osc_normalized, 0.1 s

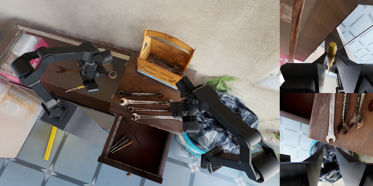R 163 -223 92, -2 -1 -100, 95 30 -2, 26. L 178 298 53, -25 28 -93, -77 -64 2, 14. Camera -97 -82 881, 35 11 -93, 31 -95 0

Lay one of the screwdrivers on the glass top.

[0.000, 0.000, 0.000, 0.000, 0.000, 0.000, 0.39, 0.044, 0.120, -0.035, 0.008, 0.016, -0.005, 1.00]
